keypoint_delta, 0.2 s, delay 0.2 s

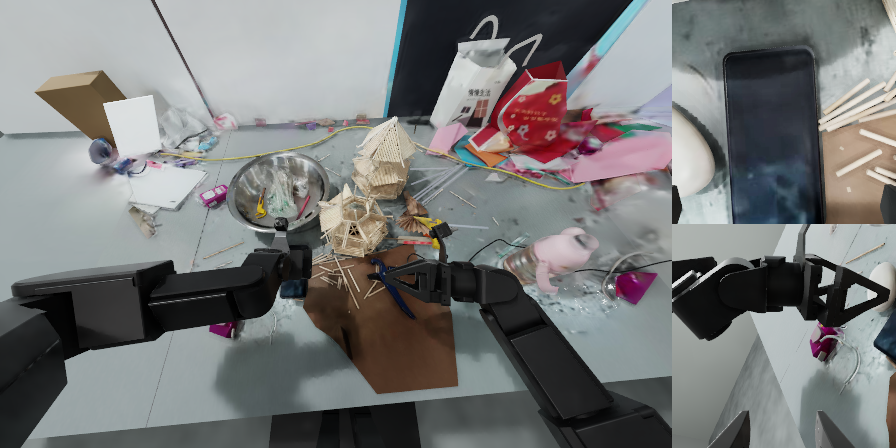R 103 404 112, -98 17 11, 20 88 44, 29. L -128 539 192, 4 91 40, 100 -2 -5, 91. Base. Camera 650, -1 87 49, 100 1 0

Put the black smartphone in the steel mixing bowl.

R500500500499496498501504502 L502514491502501506489498501 B500500500
